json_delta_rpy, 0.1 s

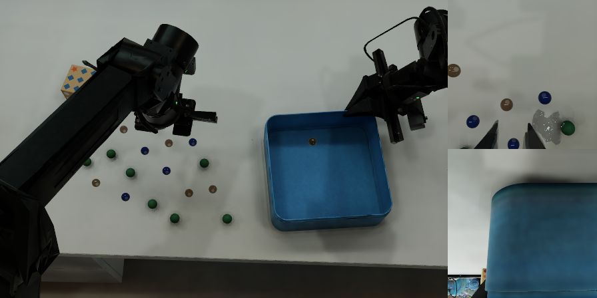R 458 -193 56, -5 66 -75, -100 -7 1, 3. L 423 113 71, 18 -3 -98, -15 -99 1, 21. Camera 26 0 872, 40 3 -91, 2 -100 -2

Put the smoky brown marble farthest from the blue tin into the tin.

{"right": {"grip": 0.00}, "left": {"position": {"x": -0.4, "y": 13.1, "z": -1.4}, "rotation": {"roll": 0.0, "pitch": 1.1, "yaw": 0.0}, "grip": 0.22}}
